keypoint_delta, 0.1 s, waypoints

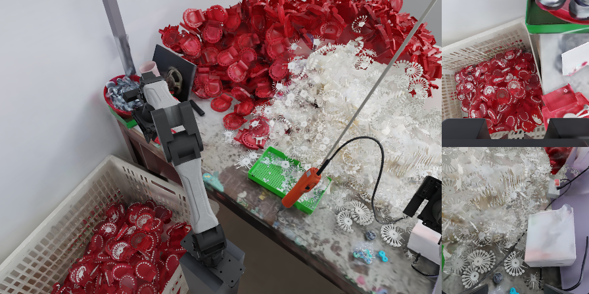R 497 643 297, 44 69 58, 80 0 -60, 74. L -251 784 666, -44 89 8, 64 25 72, 21. Camera 1302, 0 78 63, 100 0 0

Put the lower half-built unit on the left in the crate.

R500500500500501500500501500 L602490584494496511492496501
